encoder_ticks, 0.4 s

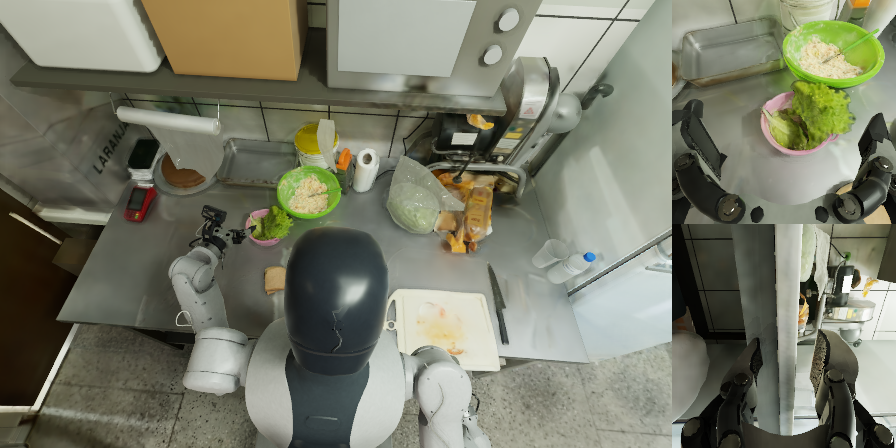R joints 39 81 -57 -85 -130 48 -67, 108 -393 6, 97 26 0, 0 1 100, 46. L joints 83 -83 -123 -127 50 -33 -62, 457 344 255, 93 -27 -26, -28 -96 -2, 121. Camera -81 -15 1167, 51 3 -86, 7 -100 1
2488,2973,1396,1079,572,2593,1287,46,2991,1099,647,605,2617,1668,1338,121

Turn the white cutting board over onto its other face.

2507,3001,1419,1064,542,2565,1281,0,2991,1099,647,605,2617,1668,1338,121
